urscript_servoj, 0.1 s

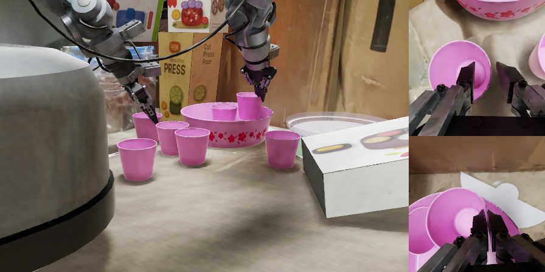R joints -18 73 -45 56 84 -21 26, 635 -28 107, 55 22 -81, 18 -97 -14, 4. L joints 35 -49 59 -96 -73 15 -50, 371 124 68, 52 -6 -85, -33 -93 -14, 27. Camera -255 -643 291, 70 66 -26, 69 -73 1
servoj([-0.3190, 1.2815, -0.7922, 0.9844, 1.4599, -0.3683, 0.4563]) # right
rq_move(245) # right
servoj([0.6135, -0.8543, 1.0248, -1.6742, -1.2805, 0.2622, -0.8786]) # left
rq_move(187) # left

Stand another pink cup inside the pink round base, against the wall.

servoj([-0.3286, 1.3091, -0.8057, 0.9191, 1.4448, -0.3460, 0.4186]) # right
rq_move(255) # right
servoj([0.6165, -0.8614, 1.0289, -1.6610, -1.2779, 0.2607, -0.8733]) # left
rq_move(184) # left
